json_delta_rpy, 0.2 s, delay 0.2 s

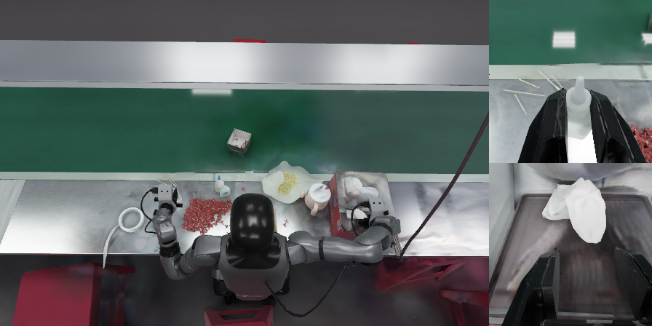R 144 -428 108, 34 1 -94, 2 -100 0, 44. L 250 310 125, 88 1 -47, 1 -100 -1, 17. Camera -183 35 1167, 47 0 -88, 2 -100 1

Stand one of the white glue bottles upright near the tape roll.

{"right": {"grip": 0.56}, "left": {"position": {"x": 16.9, "y": 43.7, "z": -1.2}, "rotation": {"roll": 0.2, "pitch": 0.1, "yaw": 4.1}, "grip": 0.00}}
